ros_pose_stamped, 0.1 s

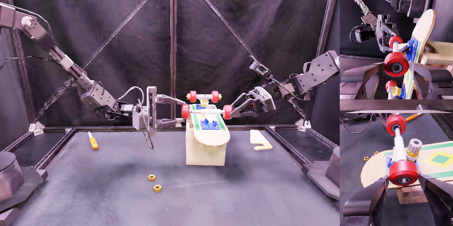R 162 -171 184, 8 91 -40, 99 -12 -8, 43. L 173 -20 182, -7 -100 -2, -10 2 -99, 43. Camera -467 43 409, 94 -4 -34, -4 -100 0
right_pose: {position: {x: 0.1622, y: -0.1711, z: 0.1844}, orientation: {x: -0.642, y: -0.538, z: -0.387, w: 0.386}}
right_gripper: {position: 0.0428}
left_pose: {position: {x: 0.1727, y: -0.0196, z: 0.1821}, orientation: {x: 0.013, y: -0.712, z: 0.699, w: 0.062}}
left_gripper: {position: 0.0435}

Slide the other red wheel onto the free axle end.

right_pose: {position: {x: 0.1625, y: -0.1710, z: 0.1846}, orientation: {x: -0.642, y: -0.538, z: -0.387, w: 0.386}}
right_gripper: {position: 0.0000}
left_pose: {position: {x: 0.1761, y: -0.0131, z: 0.1819}, orientation: {x: 0.015, y: -0.712, z: 0.700, w: 0.061}}
left_gripper: {position: 0.0000}
